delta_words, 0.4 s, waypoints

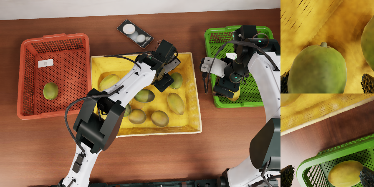R 262 752 313, -16 99 4, 31 1 95, 79. L 59 855 388, 14 94 31, 66 15 -74, 77. Camera 898, -1 94 35, 100 1 0

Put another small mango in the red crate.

R right 0 tipaway 0 open 1 L left 1 down 4 away 11 tipaway 1 tipright 1 close 6
